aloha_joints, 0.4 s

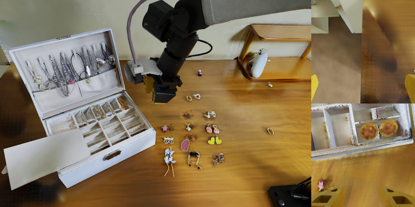R joints 44 115 89 -50 -18 -60, 275 -57 79, -6 39 -92, 96 28 6, 37. L joints 13 77 98 -84 7 12, 270 445 304, 46 -1 -89, 0 -100 1, 94. Camera -119 -15 453, 69 -10 -71, -9 -99 4
[0.234, 1.337, 1.702, -1.475, 0.121, 0.205, 1.00, 0.770, 2.008, 1.561, -0.878, -0.316, -1.055, 0.39]

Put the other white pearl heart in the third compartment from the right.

[0.234, 1.337, 1.702, -1.475, 0.121, 0.205, 1.00, 0.718, 2.027, 1.690, -1.111, -0.044, -1.335, 0.40]
